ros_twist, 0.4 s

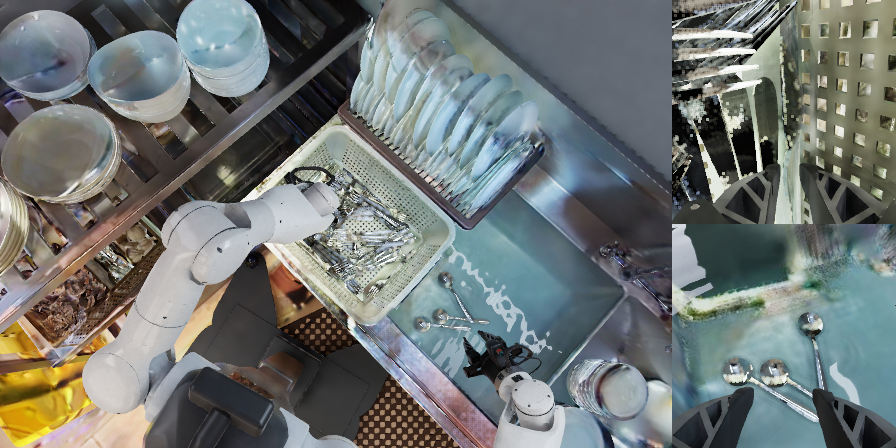R 352 -427 182, 38 45 -81, 77 -64 0, 41. L 510 144 188, 30 34 -89, 29 86 43, 13. Camera 233 -88 1367, 19 9 -98, 45 -89 0

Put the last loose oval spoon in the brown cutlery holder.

right_twist: {linear: {x: 0.000, y: 0.000, z: 0.000}, angular: {x: 0.00, y: 0.00, z: 0.00}}
right_gripper: {position: 0.040}
left_twist: {linear: {x: 0.003, y: 0.004, z: -0.008}, angular: {x: 0.00, y: 0.01, z: 0.00}}
left_gripper: {position: 0.000}
